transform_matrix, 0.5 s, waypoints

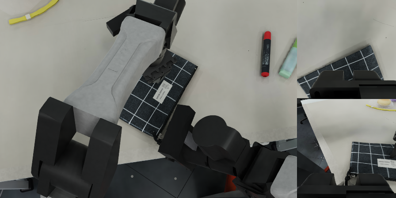R 216 -18 27, 46 65 -60, 81 -58 0, 10. L 377 -33 31, 19 3 -98, 38 -92 4, 0. Camera 113 47 687, 32 -7 -95, -21 -98 0
right matrix: 0.351 0.814 0.463 0.216 0.491 -0.581 0.649 -0.018 0.797 -0.001 -0.604 0.027; gripper: 0.010
left matrix: 0.905 0.383 0.188 0.377 0.384 -0.923 0.031 -0.033 0.185 0.044 -0.982 0.031; gripper: 0.000

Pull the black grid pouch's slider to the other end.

right matrix: 0.347 0.819 0.457 0.216 0.494 -0.574 0.653 -0.015 0.797 -0.001 -0.604 0.030; gripper: 0.036
left matrix: 0.902 0.391 0.184 0.377 0.386 -0.920 0.066 -0.028 0.196 0.011 -0.981 0.020
